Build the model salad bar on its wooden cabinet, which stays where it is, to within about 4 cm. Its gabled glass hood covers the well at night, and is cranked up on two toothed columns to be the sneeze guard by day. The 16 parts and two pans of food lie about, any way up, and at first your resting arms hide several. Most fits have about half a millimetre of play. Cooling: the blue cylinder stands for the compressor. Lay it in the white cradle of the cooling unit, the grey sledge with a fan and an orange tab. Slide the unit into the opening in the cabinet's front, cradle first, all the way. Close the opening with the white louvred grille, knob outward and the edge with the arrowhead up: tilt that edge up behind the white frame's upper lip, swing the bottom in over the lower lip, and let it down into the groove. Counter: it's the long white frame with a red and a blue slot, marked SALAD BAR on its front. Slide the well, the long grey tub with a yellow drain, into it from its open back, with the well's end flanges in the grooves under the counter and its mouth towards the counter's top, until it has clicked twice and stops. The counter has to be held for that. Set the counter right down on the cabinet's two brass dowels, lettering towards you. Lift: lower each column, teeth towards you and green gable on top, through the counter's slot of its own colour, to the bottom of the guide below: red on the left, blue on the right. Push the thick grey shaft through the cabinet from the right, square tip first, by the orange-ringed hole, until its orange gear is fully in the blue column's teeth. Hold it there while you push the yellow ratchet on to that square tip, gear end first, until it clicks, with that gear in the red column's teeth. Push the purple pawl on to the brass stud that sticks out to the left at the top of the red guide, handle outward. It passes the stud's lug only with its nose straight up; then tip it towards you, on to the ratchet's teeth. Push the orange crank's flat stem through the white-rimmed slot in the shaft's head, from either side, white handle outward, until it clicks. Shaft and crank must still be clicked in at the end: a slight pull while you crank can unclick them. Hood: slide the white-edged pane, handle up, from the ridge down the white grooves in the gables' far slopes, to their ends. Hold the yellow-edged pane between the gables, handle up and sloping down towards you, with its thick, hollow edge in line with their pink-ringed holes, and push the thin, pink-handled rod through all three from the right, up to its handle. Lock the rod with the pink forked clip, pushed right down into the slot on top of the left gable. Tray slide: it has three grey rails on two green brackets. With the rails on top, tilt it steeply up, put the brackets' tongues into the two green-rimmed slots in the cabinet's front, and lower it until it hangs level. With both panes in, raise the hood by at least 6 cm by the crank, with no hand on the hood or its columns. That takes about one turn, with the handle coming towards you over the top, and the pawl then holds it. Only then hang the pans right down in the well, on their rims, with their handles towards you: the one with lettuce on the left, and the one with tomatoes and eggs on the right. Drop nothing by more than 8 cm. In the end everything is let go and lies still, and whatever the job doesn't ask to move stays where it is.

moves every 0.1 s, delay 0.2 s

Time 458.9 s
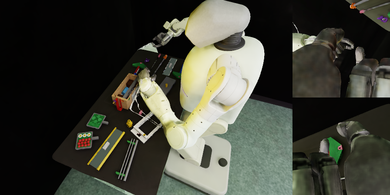C549 R513664538409526532523468592027e629607517 L511676451546559566426484566035e540662327

L536526507485518516500e475484517
L527526500486516515500e478484515
L519525496487514514500e481485513
L513522494489511513500e484486511
